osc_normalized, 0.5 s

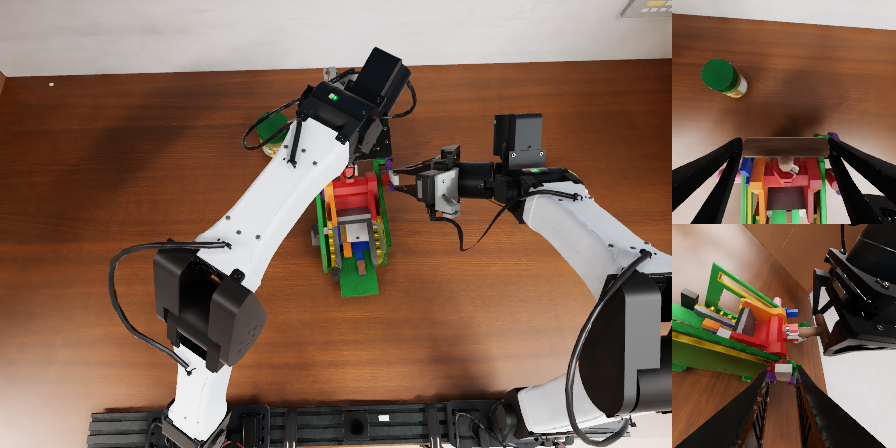R 384 -83 166, 24 89 -38, 76 7 65, 26. L 447 10 186, 48 3 -88, 8 -100 1, 83. Camera 67 31 785, 36 0 -93, -2 -100 -1

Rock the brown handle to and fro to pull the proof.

[0.000, 0.000, 0.000, 0.000, 0.000, 0.000, 0.73, -0.005, -0.001, -0.003, -0.005, 0.009, -0.001, -0.43]
